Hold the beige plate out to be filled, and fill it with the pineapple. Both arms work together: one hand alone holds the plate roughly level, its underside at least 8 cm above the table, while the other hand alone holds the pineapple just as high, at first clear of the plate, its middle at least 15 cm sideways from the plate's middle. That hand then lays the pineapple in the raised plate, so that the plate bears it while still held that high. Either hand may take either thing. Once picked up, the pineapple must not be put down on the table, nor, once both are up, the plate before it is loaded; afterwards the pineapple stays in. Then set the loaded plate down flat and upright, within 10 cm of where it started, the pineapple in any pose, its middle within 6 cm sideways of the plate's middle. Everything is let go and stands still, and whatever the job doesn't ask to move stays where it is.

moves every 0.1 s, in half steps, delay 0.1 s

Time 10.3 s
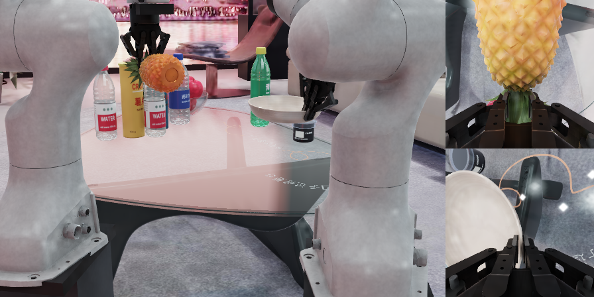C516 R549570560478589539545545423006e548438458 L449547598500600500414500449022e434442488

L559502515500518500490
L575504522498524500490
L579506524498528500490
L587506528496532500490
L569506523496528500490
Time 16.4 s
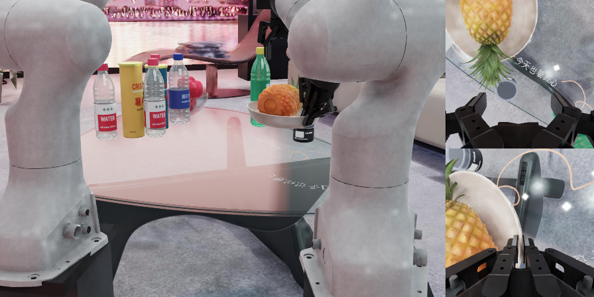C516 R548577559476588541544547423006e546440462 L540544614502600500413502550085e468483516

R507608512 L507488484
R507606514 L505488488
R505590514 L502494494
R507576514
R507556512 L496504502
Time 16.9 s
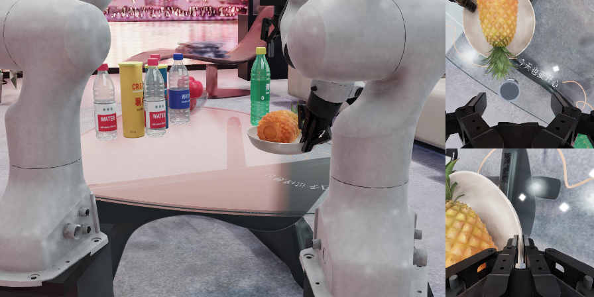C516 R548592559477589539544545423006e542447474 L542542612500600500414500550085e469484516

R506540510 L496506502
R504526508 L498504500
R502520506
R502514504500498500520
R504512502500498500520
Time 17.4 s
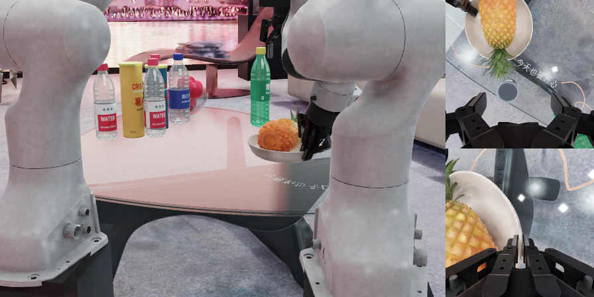C516 R548595560478589540545545423012e540449478 L541543612499600500414500550085e470485516

R504512502498500502518
R504514498498500502510
R511490482
R517468471
R518462467
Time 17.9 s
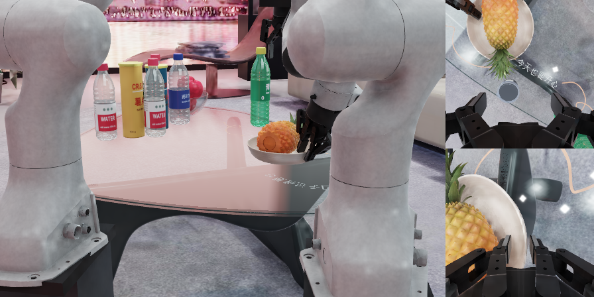C516 R549593561478589541545546424026e541448477 L541543612500600499413500550085e470485516

R518450461496500500540
R516450457494500500540
R514454457494500500540
R514462459494500500532
R514472461494502498524
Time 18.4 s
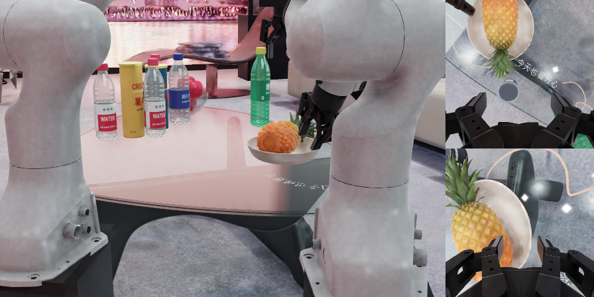C516 R550584559476588541545548425054e544443469 L541543612500600499413500550085e470485516

R514480463494502498516
R514486467492502498508
R513490469492502498500
R513492471492502496500
R513492471494502496500
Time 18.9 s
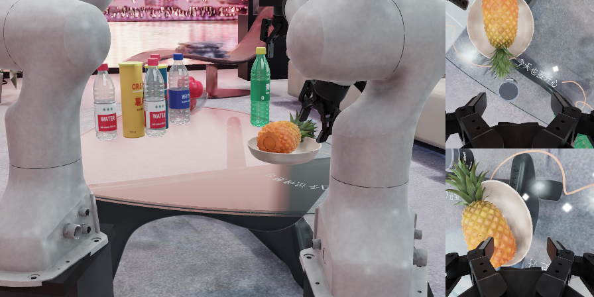C516 R551578557476588541545548424070e547440463 L541543612500600500413500550085e470484516

R511496471494502496500
R509500472494502498500
R509506474492502498500
R509508476492500496500
R509510478492500496500
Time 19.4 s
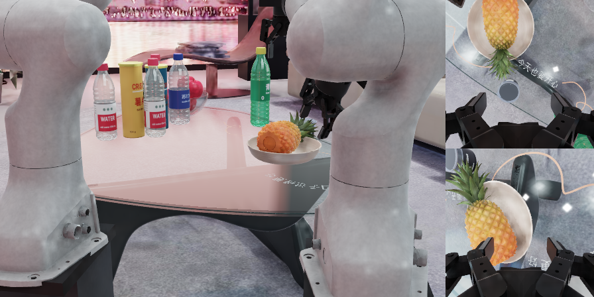C516 R552577557476588541545548424070e547439461 L541543612500600499413501550085e469484516

R509512478494502496500
R507510482494502498500
R505506488
R500502494
hold
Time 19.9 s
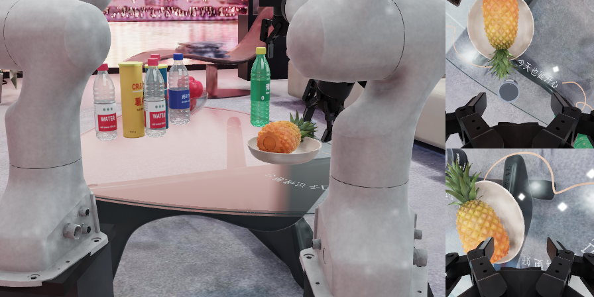C516 R553578554477589538545545423070e548439461 L541543612500600499413501550085e469484516

R496498502
hold
hold
hold
hold
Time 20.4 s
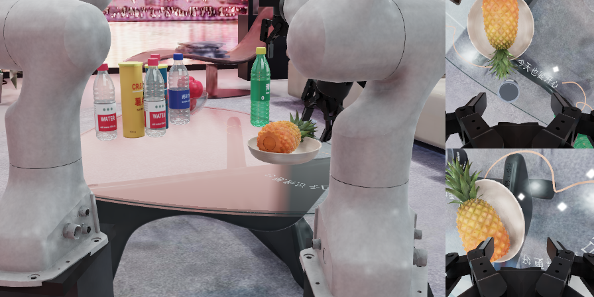C516 R552578554477589539545545423070e547439461 L541543612500600499413501550085e469484516

hold
hold
hold
hold
hold
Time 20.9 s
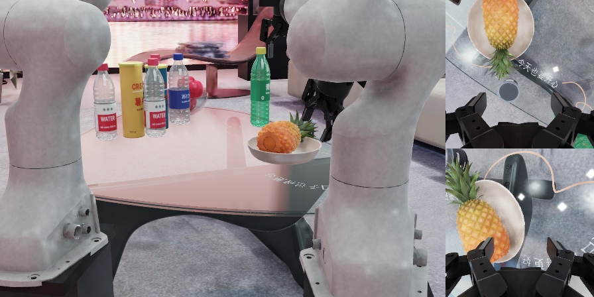C516 R553578554477589539545545423070e547439461 L541543612500600499413501550085e469484516

hold
hold
hold
hold
hold
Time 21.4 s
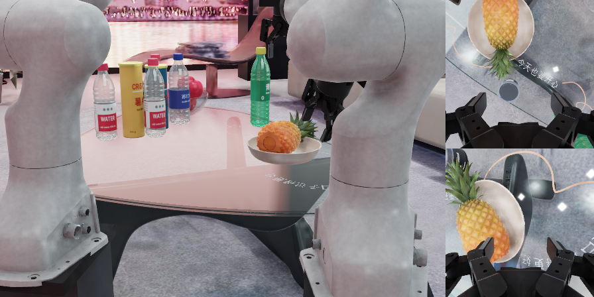C516 R553578554477589539545545423070e547439461 L541543612500600499413501550085e469484516

done
